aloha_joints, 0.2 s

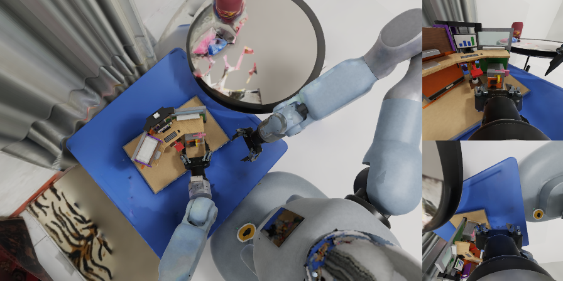R joints 35 28 -111 124 -117 21 -3, 300 -123 111, 19 45 -87, -93 38 0, 76. L joints 28 -52 58 -95 -51 -1 -28, 440 -47 41, 67 -56 -49, -64 -77 1, 74. Camera 267 52 1304, 10 -11 -99, -73 -69 0
[0.494, -0.914, 1.006, -1.664, -0.885, -0.016, -0.487, 0.72, 0.613, 0.481, -1.944, 2.170, -2.036, 0.368, -0.055, 0.74]

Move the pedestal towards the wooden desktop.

[0.500, -0.877, 1.008, -1.713, -0.881, -0.014, -0.499, 0.72, 0.613, 0.481, -1.944, 2.170, -2.036, 0.368, -0.055, 0.75]
